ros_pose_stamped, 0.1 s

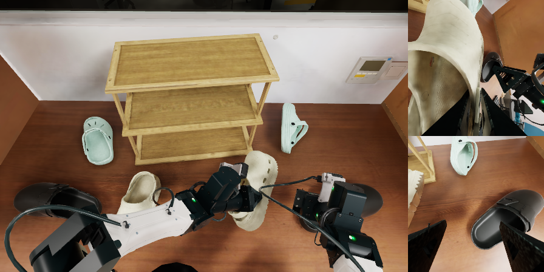R 253 -309 130, 68 -17 -71, -22 -97 3, 93. L 253 -136 138, 32 -79 -53, -28 -61 75, 15. Camera -11 9 786, 59 1 -80, 2 -100 0
right_pose: {position: {x: 0.2532, y: -0.3094, z: 0.1303}, orientation: {x: 0.920, y: -0.098, z: 0.375, w: 0.054}}
right_gripper: {position: 0.0926}
left_pose: {position: {x: 0.2529, y: -0.1363, z: 0.1377}, orientation: {x: 0.872, y: -0.052, z: 0.209, w: 0.440}}
left_gripper: {position: 0.0151}

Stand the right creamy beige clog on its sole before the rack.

right_pose: {position: {x: 0.2534, y: -0.3092, z: 0.1303}, orientation: {x: 0.920, y: -0.098, z: 0.376, w: 0.055}}
left_pose: {position: {x: 0.2531, y: -0.1365, z: 0.1381}, orientation: {x: 0.872, y: -0.051, z: 0.209, w: 0.440}}
left_gripper: {position: 0.0000}
